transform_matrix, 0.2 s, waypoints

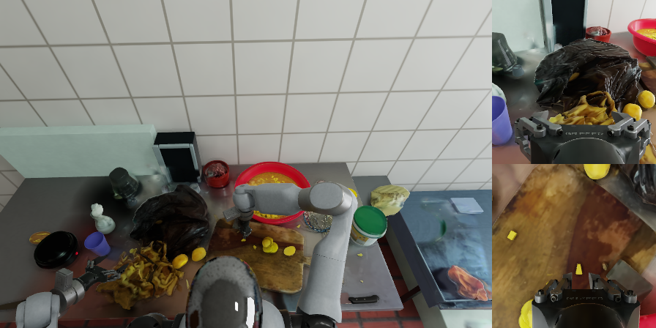R 433 -30 79, -2 5 -100, 91 42 0, 27. L 294 468 184, 75 -30 -59, -35 -93 2, 102. Camera -116 -41 1173, 68 -1 -74, -3 -100 -1
right matrix: -0.416 0.909 -0.019 0.433 0.908 0.416 0.050 -0.030 0.054 0.003 -0.999 0.079; gripper: 0.027
left matrix: 0.556 -0.354 0.752 0.294 -0.191 -0.935 -0.299 0.468 0.809 0.023 -0.587 0.184; gripper: 0.102

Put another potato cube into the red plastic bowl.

right matrix: -0.418 0.908 -0.018 0.432 0.907 0.419 0.043 -0.031 0.046 0.002 -0.999 0.072; gripper: 0.028
